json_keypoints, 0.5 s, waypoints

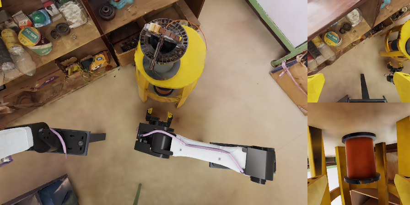R 174 -37 114, 86 -6 -50, 11 99 7, 93. L 273 355 785, 43 0 -90, 2 -100 1, 94. Camera 57 -12 1041, 18 2 -98, 9 -100 0
{"right": {"points": [70.3, -29.4, 174.3, 167.8, -92.6, 110.4, 180.2, 19.3, 118.2]}, "left": {"points": [221.5, 355.1, 893.0, 273.8, 297.5, 785.3, 271.9, 411.8, 783.9]}}

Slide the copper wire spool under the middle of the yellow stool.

{"right": {"points": [45.8, -24.8, 206.4, 139.5, -89.9, 138.3, 151.6, 23.7, 142.2]}, "left": {"points": [221.4, 355.1, 893.1, 273.8, 297.4, 785.4, 271.9, 411.8, 783.9]}}
